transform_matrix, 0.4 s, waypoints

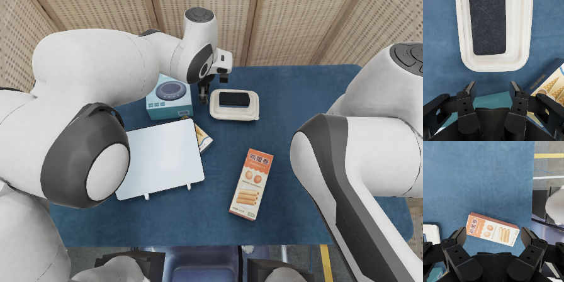R 324 -248 294, -3 -3 -100, -100 -1 3, 85. L 621 34 96, -1 -2 -100, -100 1 1, 52. Camera 137 -19 826, 38 2 -92, 6 -100 0
right matrix: 0.013 -0.999 -0.032 0.324 -1.000 -0.012 -0.027 -0.248 0.027 0.032 -0.999 0.294; gripper: 0.085
left matrix: -0.011 -1.000 -0.010 0.621 -1.000 0.011 -0.016 0.034 0.016 0.010 -1.000 0.096; gripper: 0.052

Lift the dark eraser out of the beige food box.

left matrix: -0.005 -1.000 -0.002 0.622 -1.000 0.005 0.003 0.034 -0.003 0.002 -1.000 0.086
